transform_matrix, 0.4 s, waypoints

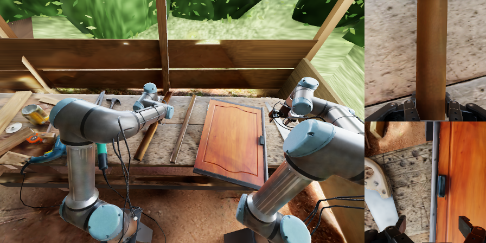R 577 -508 174, 0 0 -100, 20 98 0, 88. L 652 289 39, 0 0 -100, -22 -98 0, 46. Camera -61 77 939, 62 2 -78, 5 -100 2
right matrix: -0.980 0.197 0.004 0.577 0.197 0.980 -0.004 -0.508 -0.004 -0.003 -1.000 0.174; gripper: 0.088
left matrix: 0.976 -0.216 0.004 0.652 -0.216 -0.976 -0.003 0.289 0.005 0.002 -1.000 0.039; gripper: 0.046

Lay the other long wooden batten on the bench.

right matrix: -0.978 0.205 0.025 0.554 0.206 0.972 0.111 -0.507 -0.001 0.114 -0.993 0.173; gripper: 0.066
left matrix: 0.976 -0.217 -0.003 0.650 -0.217 -0.976 0.000 0.289 -0.003 0.000 -1.000 0.025; gripper: 0.078
